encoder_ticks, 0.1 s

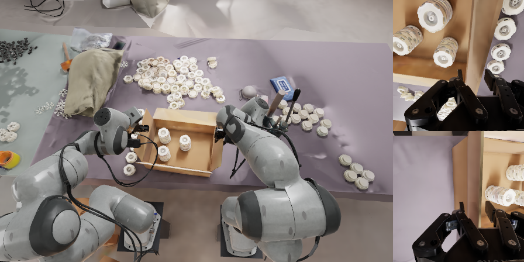R joints -6 -20 12 -155 35 127 -12, 361 -135 189, -8 38 -92, 11 92 38, 42. L joints -22 -34 36 -167 15 156 3, 402 271 204, 33 -16 -93, 7 99 -14, 43. Camera -89 -35 1171, 46 2 -89, 4 -100 0
1981,1824,2188,284,2444,3494,1911,42,1798,1666,2455,145,2213,3818,2086,43

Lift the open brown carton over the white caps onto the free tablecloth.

1973,1802,2180,295,2427,3460,1920,83,1819,1623,2438,147,2222,3771,2081,84
